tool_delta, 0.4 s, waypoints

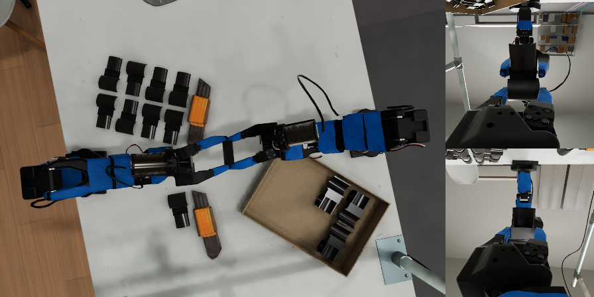R 12 560 5, -99 4 -10, 10 1 -99, 40. L -1 534 -5, 99 -2 10, -10 0 99, 41. Camera 710, -1 100 2, 100 1 0

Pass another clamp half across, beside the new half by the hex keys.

R500499498501498500515 L498500500500501500476
